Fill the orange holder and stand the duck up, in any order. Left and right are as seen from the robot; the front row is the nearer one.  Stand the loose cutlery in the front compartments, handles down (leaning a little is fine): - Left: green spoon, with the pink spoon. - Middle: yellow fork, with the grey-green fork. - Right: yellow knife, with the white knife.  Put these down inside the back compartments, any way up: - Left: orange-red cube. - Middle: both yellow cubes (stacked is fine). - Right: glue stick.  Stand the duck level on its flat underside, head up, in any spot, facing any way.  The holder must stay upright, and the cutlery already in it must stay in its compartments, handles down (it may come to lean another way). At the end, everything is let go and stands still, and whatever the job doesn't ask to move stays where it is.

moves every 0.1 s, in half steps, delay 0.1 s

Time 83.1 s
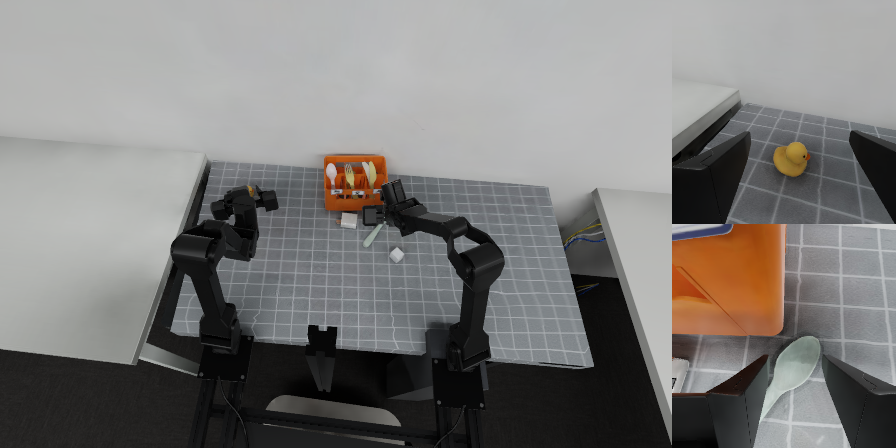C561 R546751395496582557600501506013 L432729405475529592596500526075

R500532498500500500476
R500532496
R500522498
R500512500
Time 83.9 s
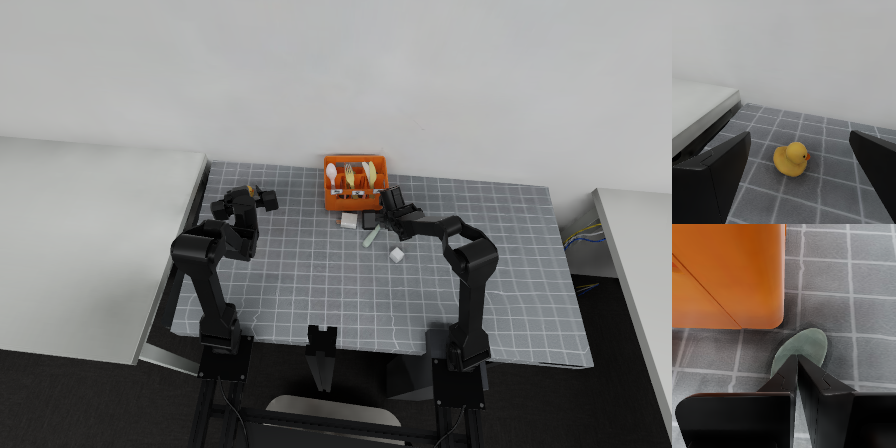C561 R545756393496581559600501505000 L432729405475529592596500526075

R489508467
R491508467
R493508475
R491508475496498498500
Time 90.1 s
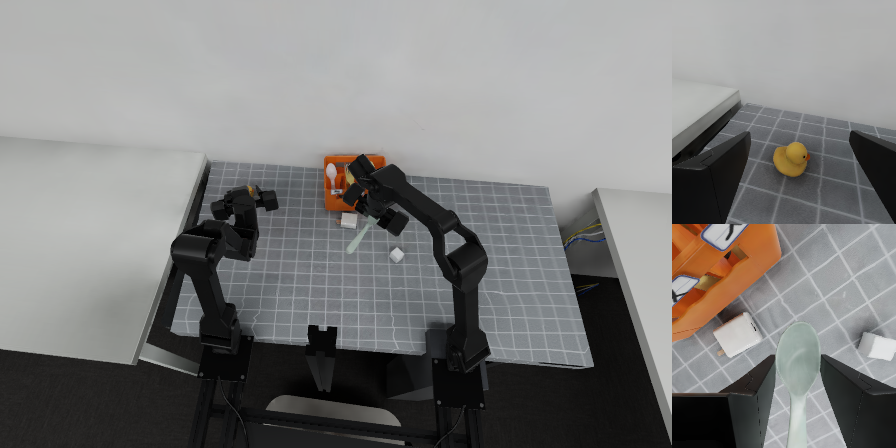C561 R528727380500598521584512447029 L432729405475529592596500526075

R461440550527470511500
R463440548527468511500
R465444546527470509500
R464446544529472505500
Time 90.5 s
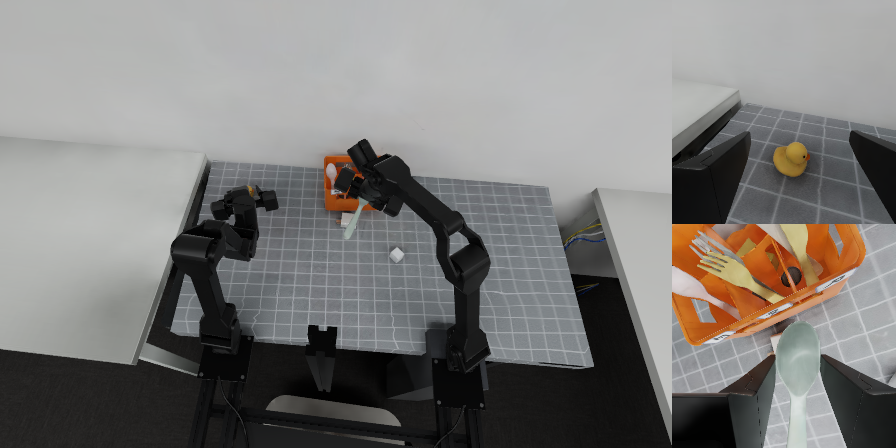C561 R520715391485591539592527472029 L432729405475529592596500526075

R468450541532474503500
R468452539534474502500
R470452537534474500500
R469452535532474501500
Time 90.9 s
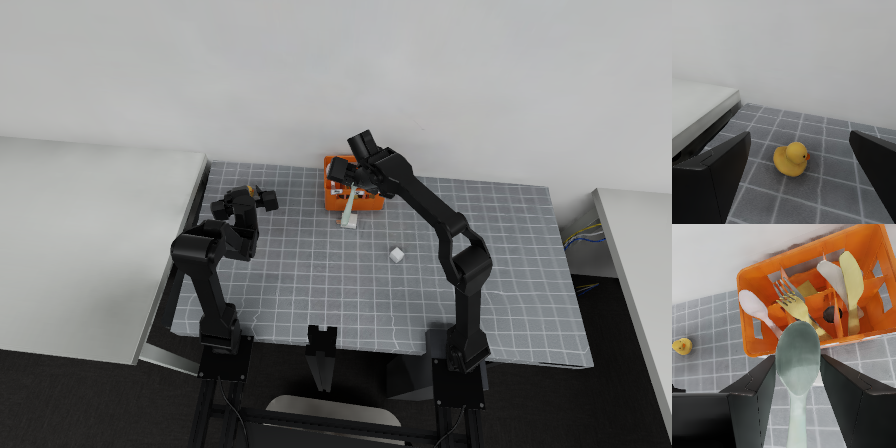C561 R514707398476581553594533493029 L432729405475530592596500526075

R470452537532474501500
R470452537534474500500
R471456533534476500500
R475460529536478498500
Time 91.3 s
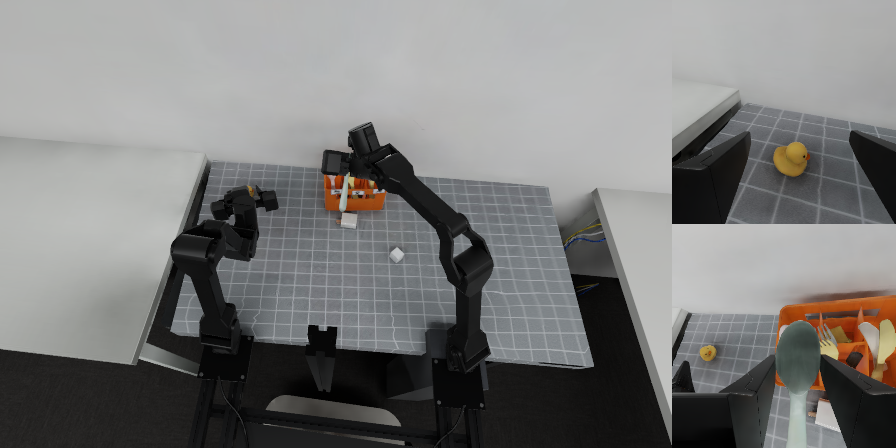C561 R508697406464565566593531520029 L432729405475530592596500526075

R478466522538482496500
R482468518538484494500
R482474516538484494500
R484472516538484494500
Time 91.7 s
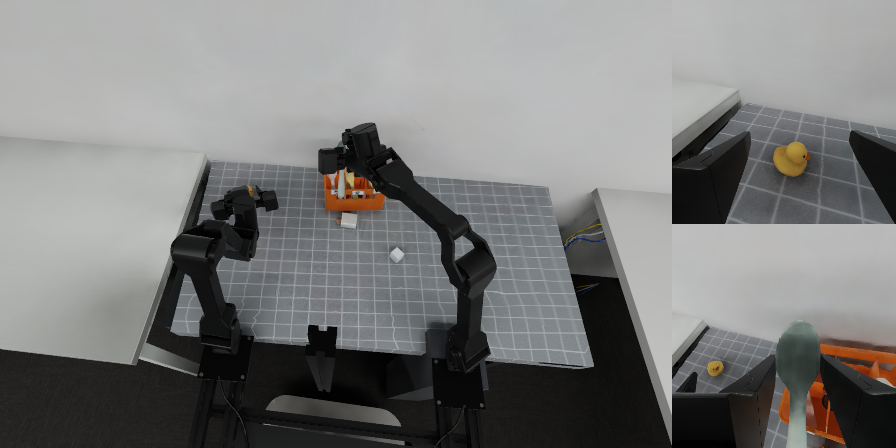C561 R504693410457551575590522537029 L432729405475530592596500526075

R483474514540484494500
R483474514538486494500
R483472514538486494500
R483474514536486494500
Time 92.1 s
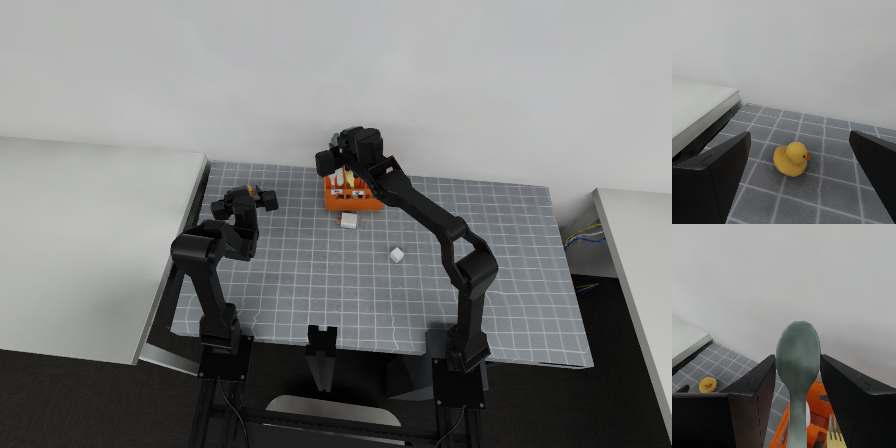C561 R501687413450531581586507550029 L432729405475529592596500526075

R491486509522492496500
R496500502506496497500
hold
hold
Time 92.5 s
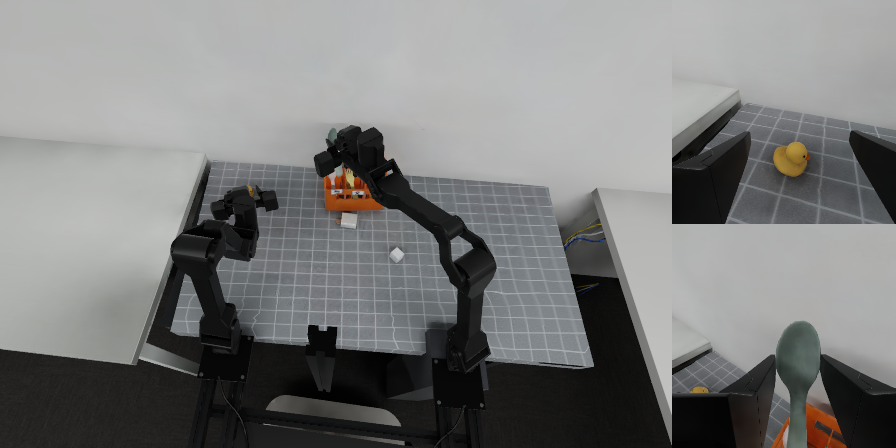C561 R499686415447525581584500555029 L432729405475529592596500526075

hold
hold
R500512500
R498522498
R496532498
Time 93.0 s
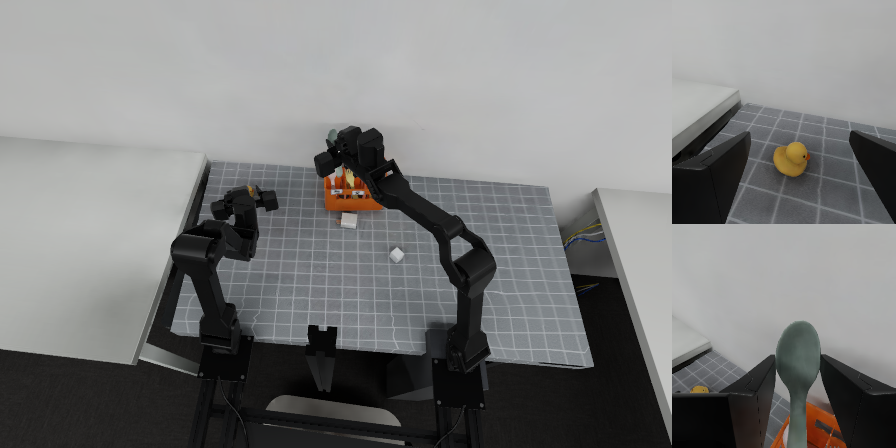C561 R500688415447525581584500555029 L432729405475529592596500526075

R496534500
R496530498
R496528498
R496530498
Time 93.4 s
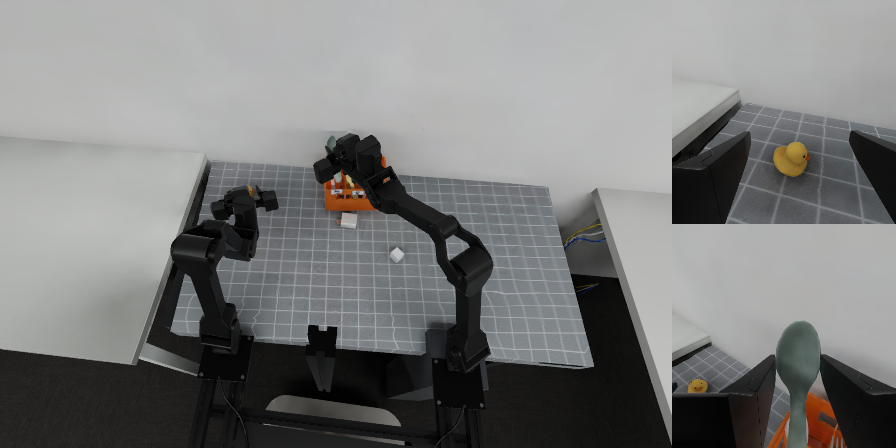C561 R499694414447525581584500555029 L432729405475529592596500526075

R498518500
R498518500
R500524500
R500530498
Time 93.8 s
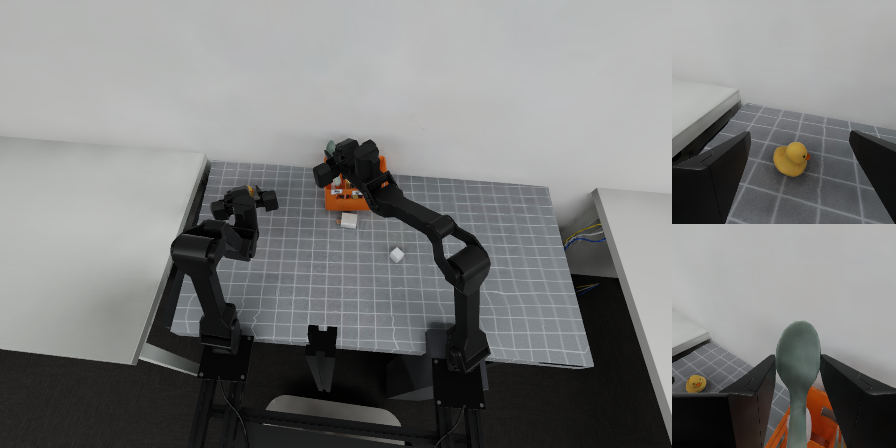C561 R498699414447525581584500555029 L432729405475529592596500526075

R500532498
R500530500
R502528500
R502530500
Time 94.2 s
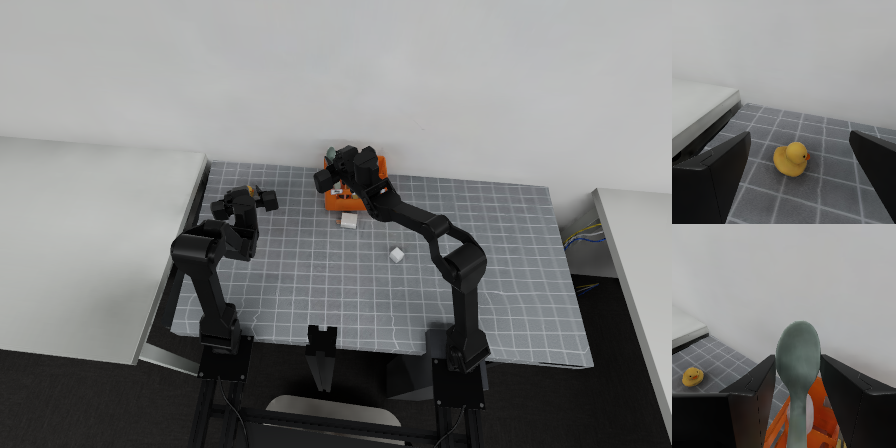C561 R499704414447525581584500555029 L432729405475529592596500526075

R502532500
R500520498
R500518500
R500524500
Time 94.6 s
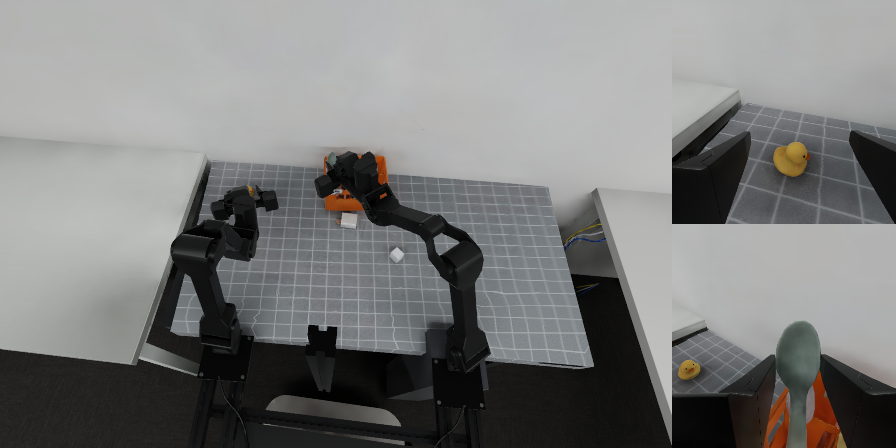C561 R499709414447525581584500555029 L432729405475529592596500526075

R502530498
R502532498
R502530500
R502530500
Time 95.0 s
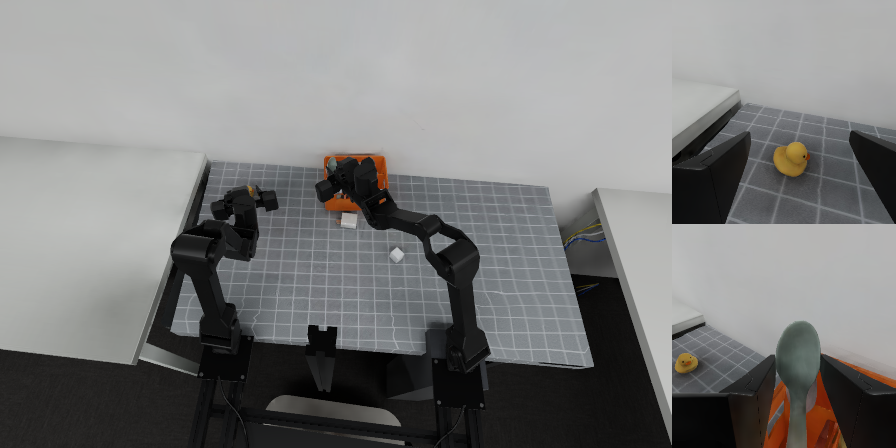C561 R499716413447525581584500555029 L432729405475529592596500526075

R502530500
R500520500
R500510500
R500506500
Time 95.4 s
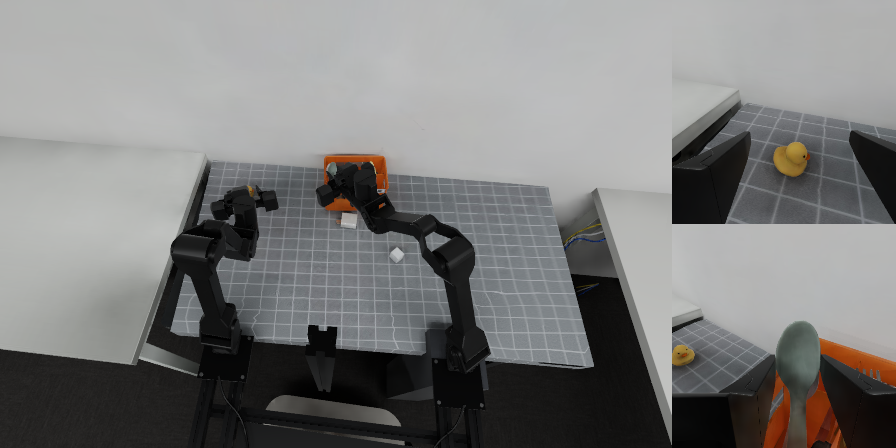C561 R500719413447525581584500555029 L432729405475529592596500526075

R502506500500500500520
R500504500500500500520
R500498500500500502513
R500498500
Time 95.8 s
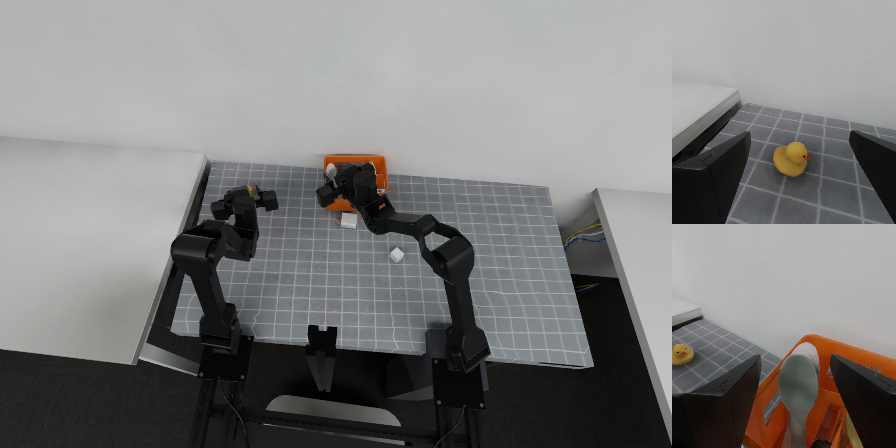C561 R500720413447525581584500555049 L432729405475529592596500526075

hold
hold
hold
R504468498
R508440495
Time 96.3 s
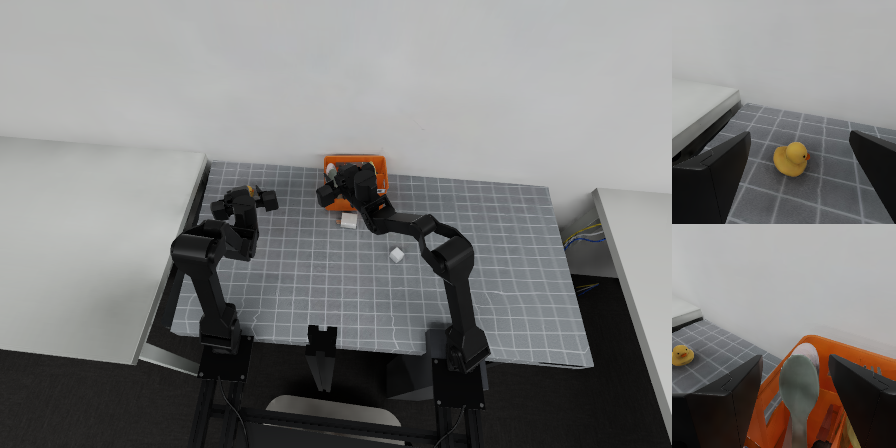C561 R500719413447525581584501554049 L432729405475529592596500526075

R531422485502504500511
R554424474502508500511
R573436466500512498505
R581444464498512500500
